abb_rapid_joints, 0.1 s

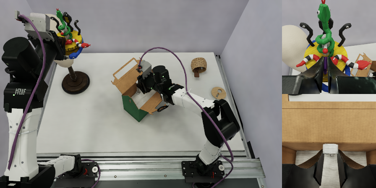R joints 32 99 66 7 -14 -7, 404 -2 163, 61 67 -42, 74 -67 0, 26. L joints -4 69 102 -32 4 1, 344 268 518, 99 -14 1, -14 -99 -3, 7. Camera -154 3 952, 53 -1 -85, -1 -100 1
T_ROB_R: MoveAbsJ [31.9,99.4,65.8,7.4,-14.0,-6.9], vmax, fine, tool0;
T_ROB_R: g_MoveTo 25.7;
T_ROB_L: MoveAbsJ [-4.4,68.9,101.8,-32.3,4.0,1.0], vmax, fine, tool0;
T_ROB_L: g_MoveTo 7.0;

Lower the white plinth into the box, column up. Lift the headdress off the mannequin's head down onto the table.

T_ROB_R: MoveAbsJ [31.4,102.5,65.0,9.7,-14.5,-7.0], vmax, fine, tool0;
T_ROB_R: g_MoveTo 0.0;
T_ROB_L: MoveAbsJ [-2.7,69.0,100.0,-31.6,9.2,-0.6], vmax, fine, tool0;
T_ROB_L: g_MoveTo 0.0;
